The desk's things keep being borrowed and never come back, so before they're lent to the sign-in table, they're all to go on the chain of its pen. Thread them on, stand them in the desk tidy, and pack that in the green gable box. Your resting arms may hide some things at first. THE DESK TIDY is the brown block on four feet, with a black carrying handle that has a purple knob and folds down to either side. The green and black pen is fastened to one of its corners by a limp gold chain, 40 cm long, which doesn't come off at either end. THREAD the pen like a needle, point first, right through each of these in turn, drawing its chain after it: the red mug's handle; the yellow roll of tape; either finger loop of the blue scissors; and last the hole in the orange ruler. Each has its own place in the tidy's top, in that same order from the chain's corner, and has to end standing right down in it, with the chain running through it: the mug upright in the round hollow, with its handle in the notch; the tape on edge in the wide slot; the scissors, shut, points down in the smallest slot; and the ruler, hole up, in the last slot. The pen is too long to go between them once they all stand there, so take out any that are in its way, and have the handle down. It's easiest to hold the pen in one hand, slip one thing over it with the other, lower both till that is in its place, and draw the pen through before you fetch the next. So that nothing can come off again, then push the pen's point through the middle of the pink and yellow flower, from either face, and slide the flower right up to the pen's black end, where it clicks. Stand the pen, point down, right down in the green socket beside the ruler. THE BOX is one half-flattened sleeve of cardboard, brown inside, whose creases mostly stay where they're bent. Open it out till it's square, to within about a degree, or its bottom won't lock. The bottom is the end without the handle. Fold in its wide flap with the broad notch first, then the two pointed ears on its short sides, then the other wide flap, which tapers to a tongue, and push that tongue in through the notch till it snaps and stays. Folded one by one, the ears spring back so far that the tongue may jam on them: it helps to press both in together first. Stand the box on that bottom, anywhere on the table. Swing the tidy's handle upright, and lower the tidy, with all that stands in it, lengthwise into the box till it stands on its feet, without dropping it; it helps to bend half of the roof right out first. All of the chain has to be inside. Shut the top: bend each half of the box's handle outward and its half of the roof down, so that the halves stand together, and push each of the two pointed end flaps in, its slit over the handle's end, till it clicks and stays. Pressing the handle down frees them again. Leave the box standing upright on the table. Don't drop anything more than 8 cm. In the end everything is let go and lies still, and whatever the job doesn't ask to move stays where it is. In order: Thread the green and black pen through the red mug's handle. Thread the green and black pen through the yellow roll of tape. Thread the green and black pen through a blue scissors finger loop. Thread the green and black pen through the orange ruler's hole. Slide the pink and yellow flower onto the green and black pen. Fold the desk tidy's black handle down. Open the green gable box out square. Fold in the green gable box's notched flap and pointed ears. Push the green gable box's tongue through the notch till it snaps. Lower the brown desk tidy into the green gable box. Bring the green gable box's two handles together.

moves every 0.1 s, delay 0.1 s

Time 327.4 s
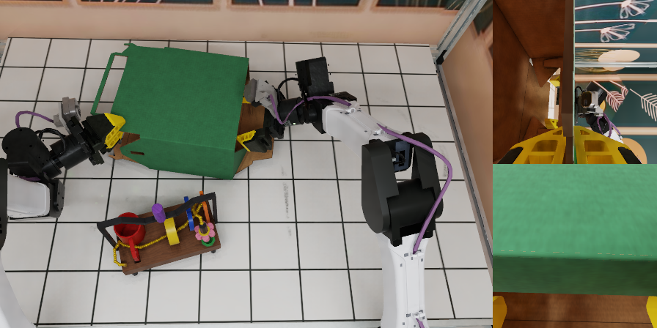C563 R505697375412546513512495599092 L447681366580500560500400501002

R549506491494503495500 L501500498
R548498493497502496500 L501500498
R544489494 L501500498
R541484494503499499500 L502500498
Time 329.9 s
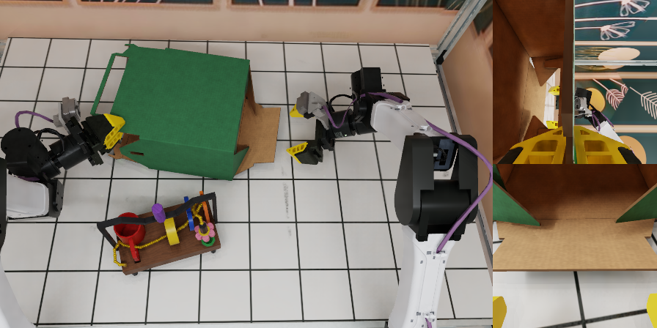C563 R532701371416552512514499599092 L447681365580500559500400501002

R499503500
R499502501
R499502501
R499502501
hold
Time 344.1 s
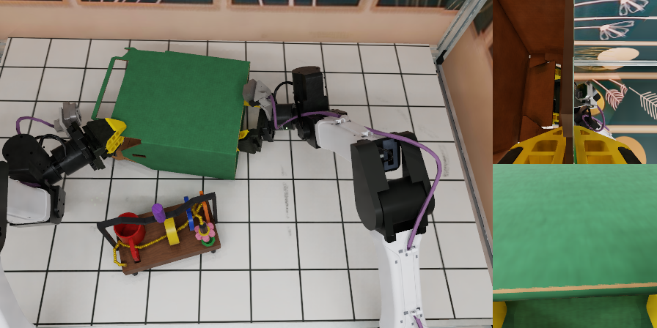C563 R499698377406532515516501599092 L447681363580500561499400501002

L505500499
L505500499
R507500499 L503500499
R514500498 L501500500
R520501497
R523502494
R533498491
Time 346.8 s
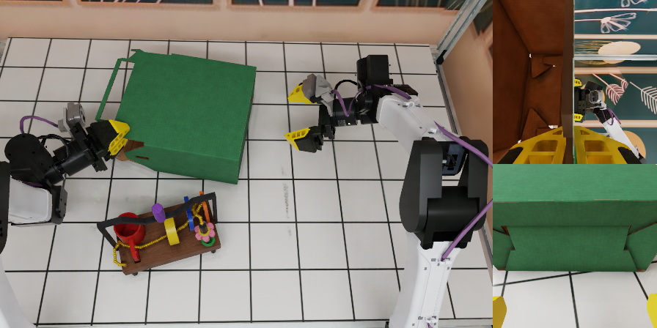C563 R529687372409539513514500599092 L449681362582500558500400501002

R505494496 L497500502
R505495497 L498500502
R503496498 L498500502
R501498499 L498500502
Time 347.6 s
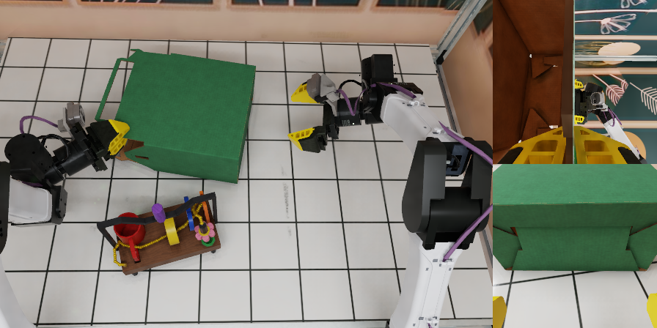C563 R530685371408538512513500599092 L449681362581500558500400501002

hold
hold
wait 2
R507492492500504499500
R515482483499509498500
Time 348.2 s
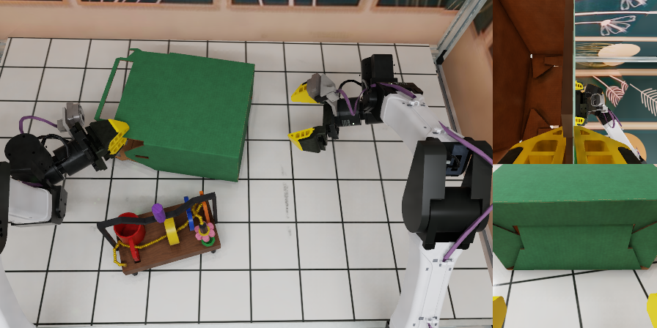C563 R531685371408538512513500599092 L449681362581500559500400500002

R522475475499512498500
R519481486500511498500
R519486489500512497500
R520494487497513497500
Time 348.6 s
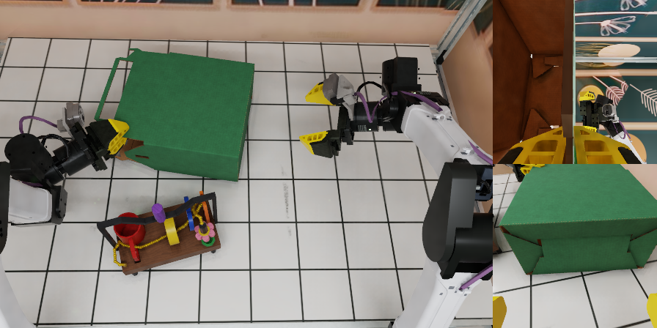C563 R535673363409537520521498598092 L449681362581500559500400500002

R524494479494515497500
R519494488496512497500
R520490489498512497500
R520492486497513497500
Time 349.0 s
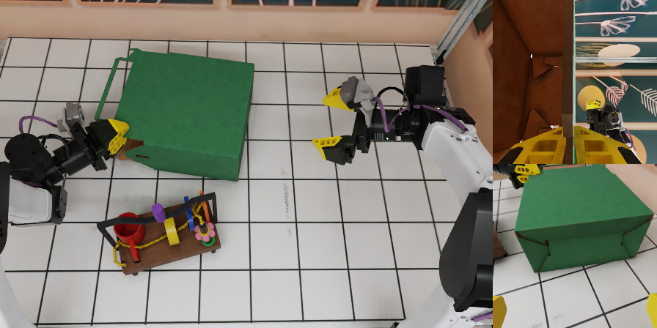C563 R541666357412538529531499595092 L449681362581500559500400500002

R525492479495516497500
R520495486496513497500
R524488483496515497500 L509487498501500508499
R529486476494518497500 L517473497502500516499
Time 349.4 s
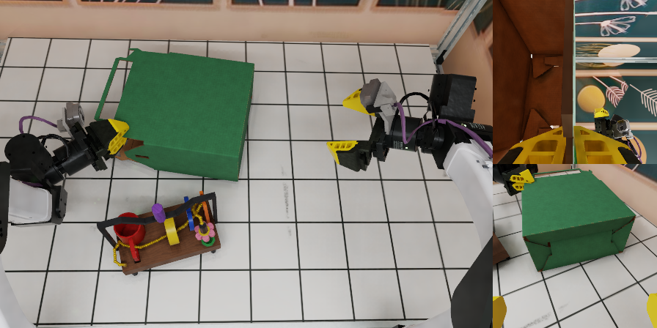C563 R547658351416538539541497591092 L449681362581501559500400500002

R536481466492522497500 L524463495503500523499
R539474462492523498500 L528458493505502526499
R534480466491521499500 L527459494508505525499
R530491470488519500500 L527460495510507523499
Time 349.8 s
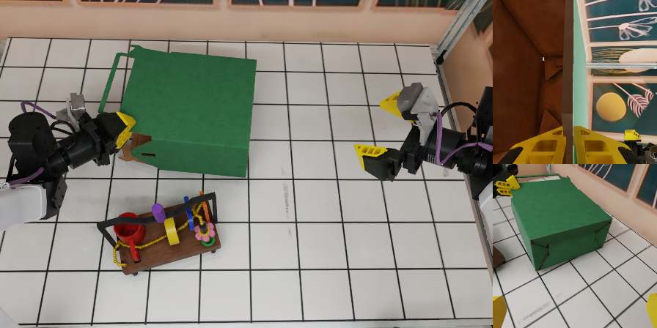C563 R557644341426538556558492581092 L454675362575520563520402507002

R527497475487517501500 L525459494512508521499
R519504485488512501500 L520463494512508514499
R519496485491512500500 L522460494513509513499
R521489483492513500500 L524456494514509513499
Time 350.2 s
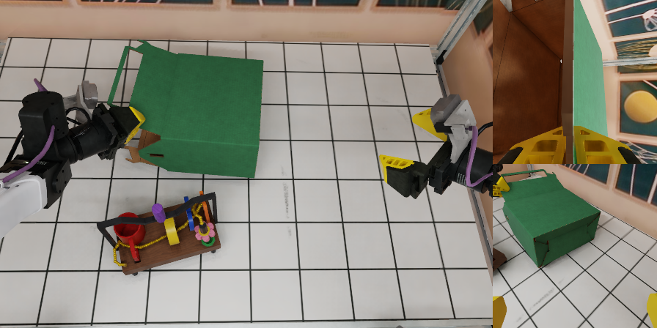C563 R564639332434541563568497573092 L458672361570536562541409508002

R527482478494516499500 L528450494514509514499
R520488484495512499500 L525453494514509510499
R519490483494511499500 L525450495514509510499
R521491483493511499500 L525447498516509510499
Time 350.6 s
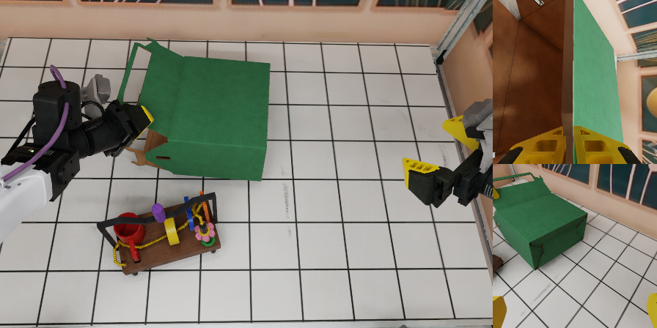C563 R570631326442541570576497564092 L462670360565547560554416507002

R527485479494514499500 L528443498516509512499
R519491484495510498500 L525446498516510507499
R509501491495505499500 L529441498518510510499
R503509497495501500500 L532437499519510514499
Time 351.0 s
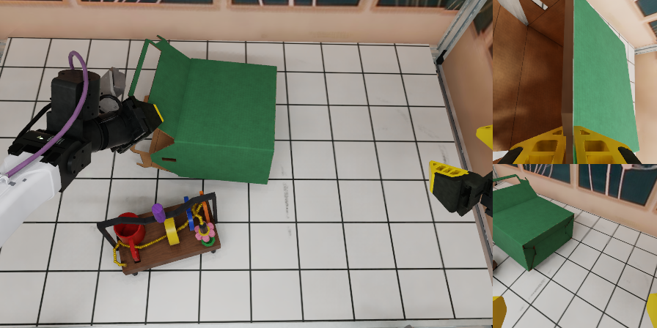C563 R576624320452543576584498554092 L467667358557558558568427506002

R504511501495501500500 L540430499520511518499
R505509503496501499500 L542430500520512519499
R506508504497501499500 L539440502519511520499
R506508504 L535451504517510521499
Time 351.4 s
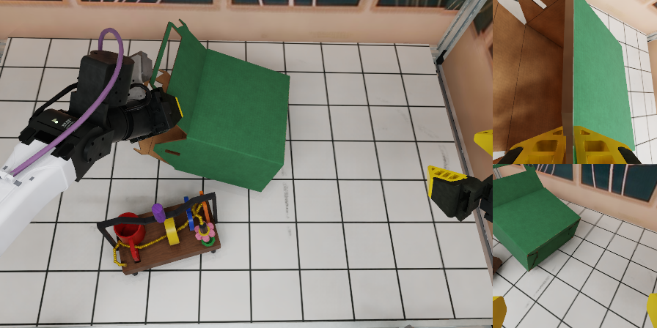C563 R576625319451544575584500554092 L475656356550565558581441496002

R505507504 L533458504516510521499
R504505503 L533459503516511521499
R502503502 L533460502516512520499
R501502502 L533460501515513519499
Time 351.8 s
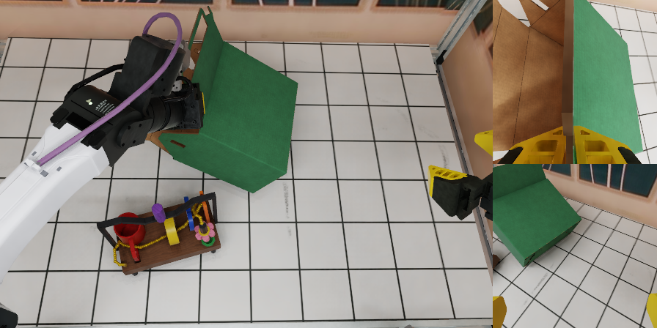C563 R577626319452546575584500554092 L485649355533573560594469485002

L533461500515514519499
L533462500515514519499
L532466498515515518499
L530468497516515517499
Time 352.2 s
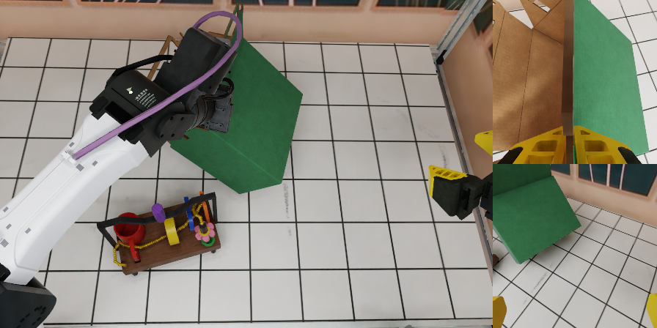C563 R577626319453547575584500553092 L492645353522575562596493474002

L527471496517516516499
L527473495517517515499
L529474495517518514499
L531474496517518513499
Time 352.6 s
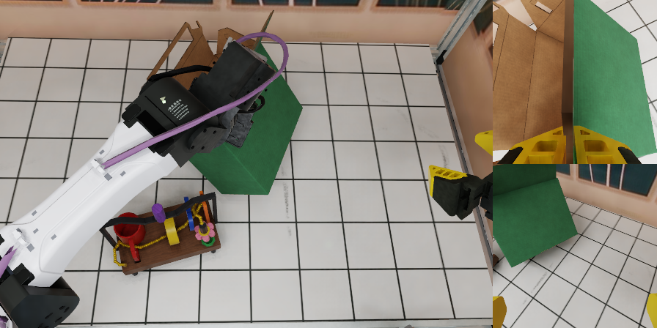C563 R577626319453547575584500553092 L497643350512574566590519462002

L532475496518518513499
L532475496518518512499
L531476495520518511499
L531479494521518510499
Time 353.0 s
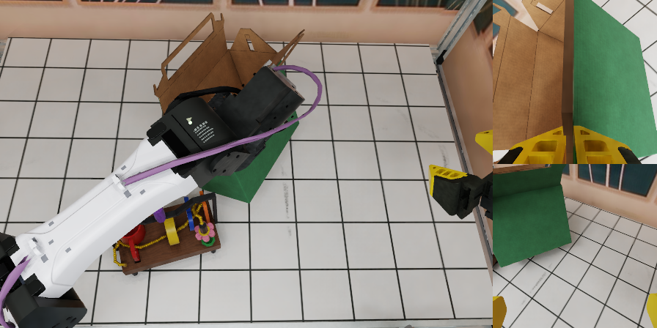C563 R577627320453547575584499553092 L502643345506570572573546450002

L530478492522518508499
L526475489522519506499
L524473489523518505499
L524470489523518504499
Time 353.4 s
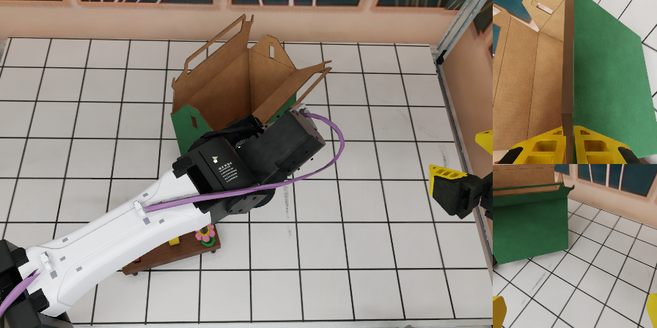C563 R577627320453547575584499553092 L507647340505561579552566446002

L525467489524518504499
L526464487525518502499
L526463485527517500499
L527464482527517499499
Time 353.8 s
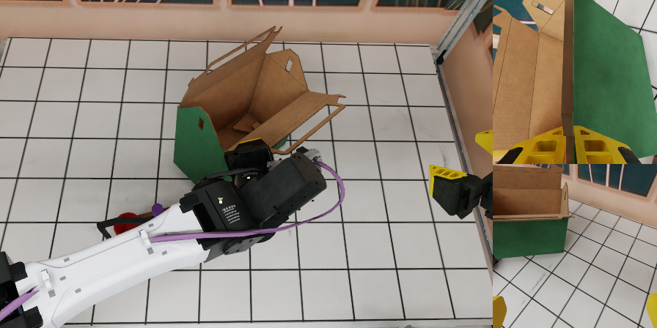C563 R577627320453547575584499553092 L509652335506552585530580449002

L528466480528517499499
L528468479528517499499
L527470478528516498499
L527471478527516498499
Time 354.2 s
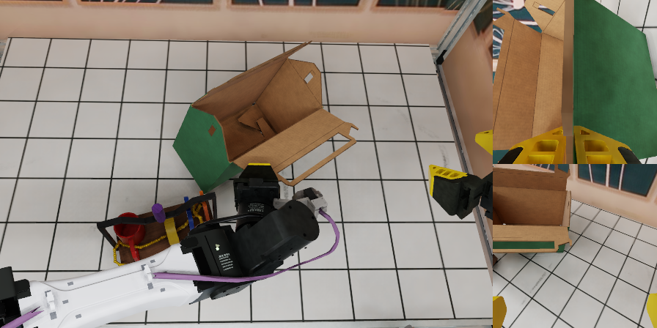C563 R577627320453547575584499553092 L512655328512536593509592463002

L527474479528515498499
L526477480528514498499
L525480482528512496499
L525481483526510494499
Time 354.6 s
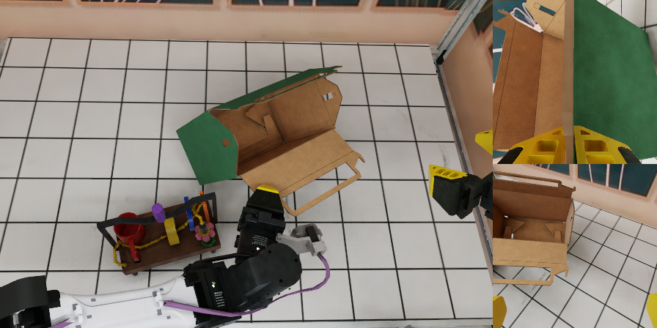C563 R577627320453547575585500553092 L515662320520517596488598485002

L521479485524509492499
L517475487514508486499
L513471490506506481499
L511470493498505476499
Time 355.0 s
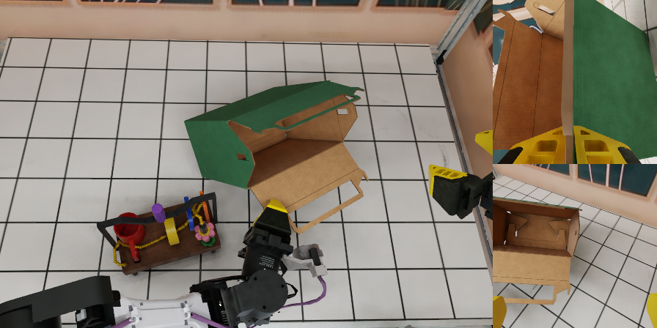C563 R577627320453547575585500553092 L519668317524506597479598499002

L512473493494505474499
L513473494495506476499
L513471495497506479499
L514470497500506480499
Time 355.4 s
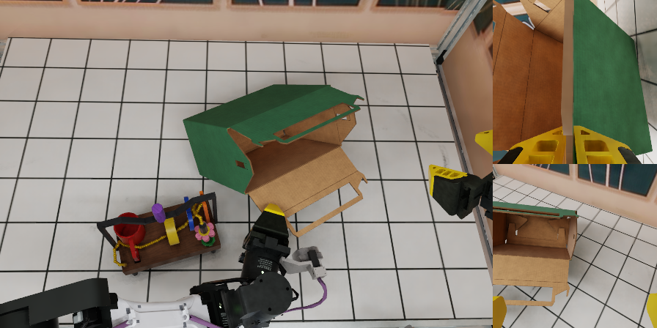C563 R577627320453547575585500553092 L518671316523511597485599493002

L515470497501506481499
L515471497502506482499
L515470497503506482499
L515470497503506482499
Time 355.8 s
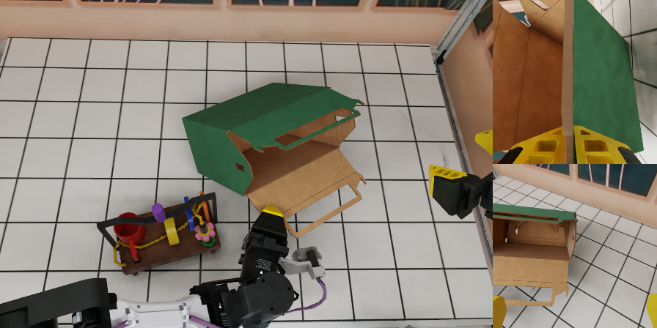C563 R577627320453547575585500553092 L518672316523512597486599491002

L515470497503506482499
L515470497503506482499
L515470497503506482499
L515470497503506482499
L515470497503506483499
L514471497503506483499
L513472498503505485499
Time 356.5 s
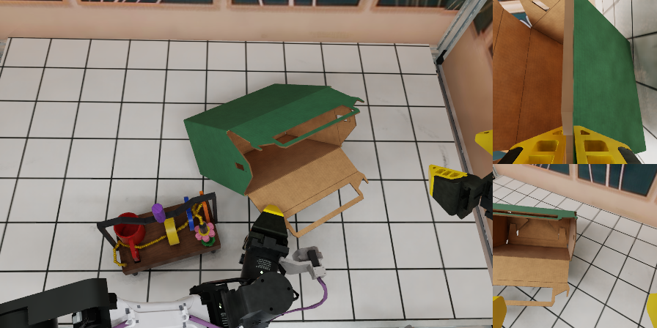C563 R577627320453547575585500553092 L518671316523511597488599491002

L510474498503504487499
L506479499502502489499
L502484499502501493499
L500489500501500496499
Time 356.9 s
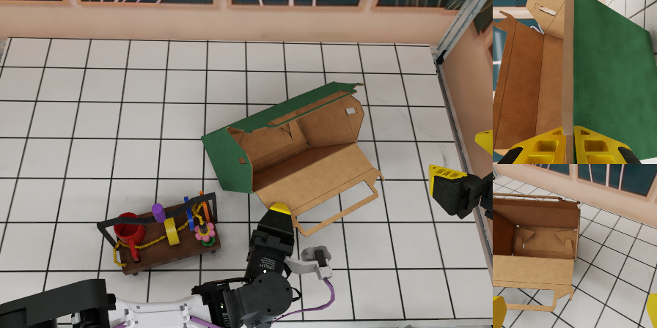C563 R577627320453547575585500553092 L521667315529507596498600493002

L499494500
hold
hold
L499503500
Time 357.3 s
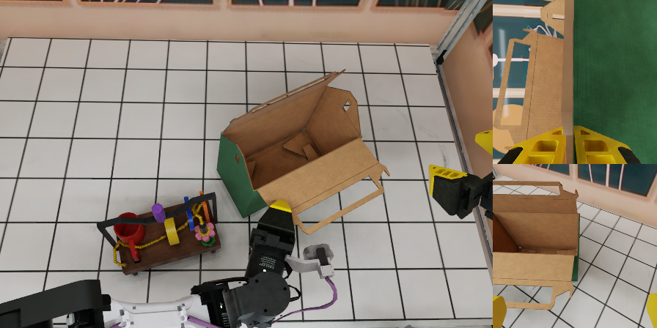C563 R577627320453547575585500553092 L522664315529505596502600494002

L499503500
L499503500
L499503500
L499503500
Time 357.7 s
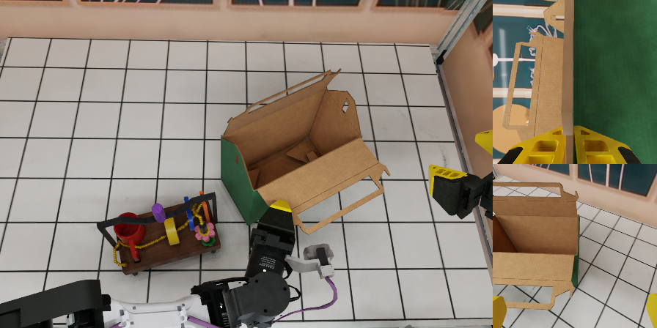C563 R577627320453547575585500553092 L522664315529505596503600494002

L499503500
L499503500
L499503500
R488505506501500500460 L499503500
R475511513501501501460 L499503500
R467513518502502500466 L500503500
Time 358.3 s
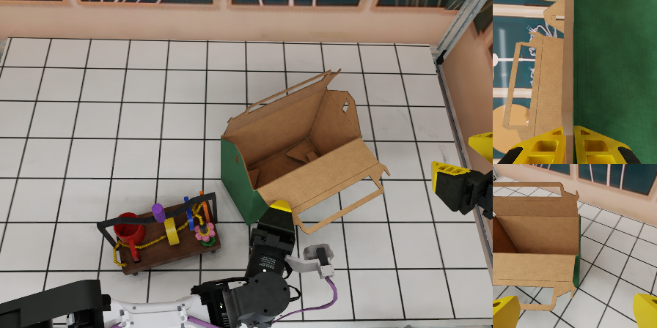C563 R575629320451547574584503554063 L522664315529505596503600494002

R469507522505505498486 L500503500
R476503528507509497493 L500503500
R478504531507510497500 L500503500
R479503533508511497500 L500503500
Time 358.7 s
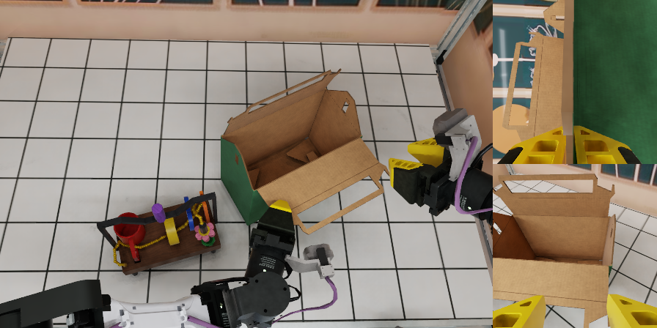C563 R560636324446547570581506559040 L522664315529505596503600494002

R480501533509512497500 L500502500
R480499533510512498500 L500502500
R479497534511512498500 L500502500
R478498535511512499500 L500502500
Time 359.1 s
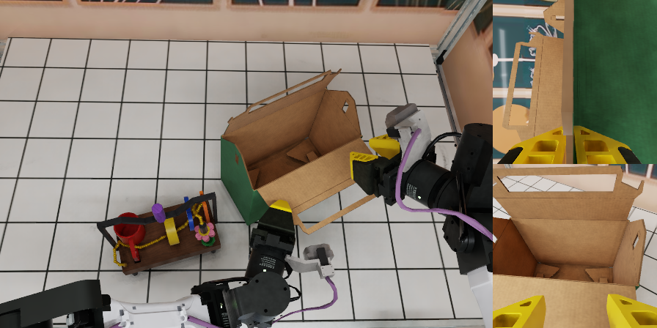C563 R550642329447548570581506558040 L522664315529505596502600494002

R477500536510512499500 L500503500
R477500536510512500500 L500503500
R477498537511512501500 L500502500
R476497536512511501500 L500502500
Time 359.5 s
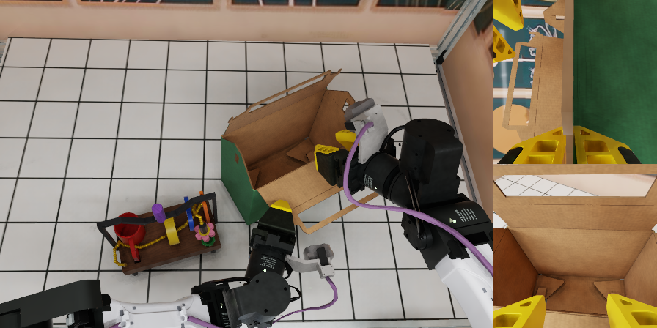C563 R537649336449548571582504556040 L522664315529505596502600494002

R476497538512511501500 L500502500
R476497539512510502500 L499502500
R484493534511510502500 L499503500
R490490533511509502500 L499502500
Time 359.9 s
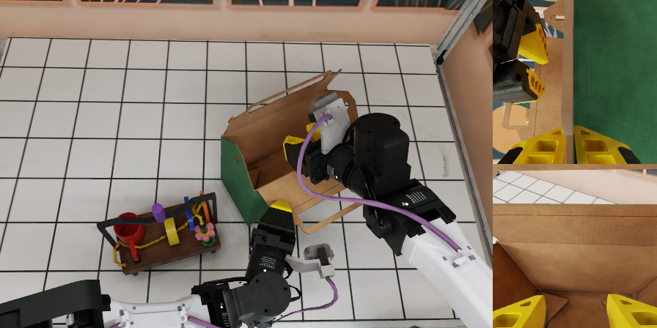C563 R527655344451548573584503554040 L522664315529505596502600494002

R493487533511508502500 L499502500
R493482534511507502500 L499502500
R491476533511506502500 L499502500
R491466531512505503500 L499502500
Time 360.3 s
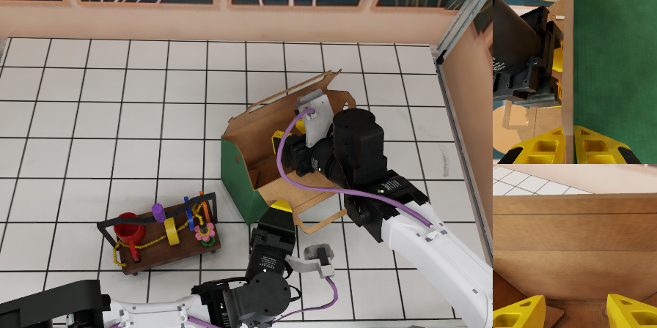C563 R524662350454549574586503552040 L522664315529505596502600494002

R491460531513505503500 L499502500
R492463528512505503500 L499502500
R493468526511505502500 L499502500
R493472525510505502500 L500502500
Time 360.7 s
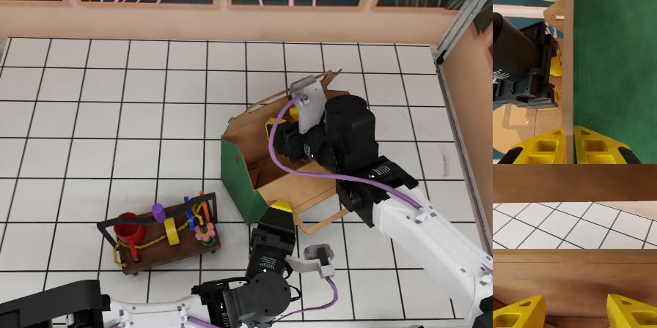C563 R521659355454547575586502551040 L522664315529505596502600494002

R493472525510505502500 L499502500
R493472525510505502500 L499502500
R493471525511504502500 L500502500
R495471522511504502500 L500502500
